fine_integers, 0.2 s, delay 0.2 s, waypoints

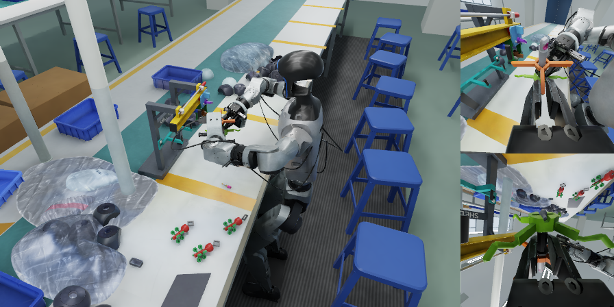R 264 48 240, 45 81 -37, -89 42 -15, 14. L 257 98 259, 18 -96 -23, -97 -21 10, 6. Camera -34 966 893, 22 -75 -63, -96 -28 0
26428,4760,24039,-11575,16302,5883,1407,25697,9789,25922,15766,-11737,11433,569

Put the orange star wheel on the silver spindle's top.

26390,4680,24092,-11579,16326,5910,0,25769,9715,25506,15667,-11685,11498,0
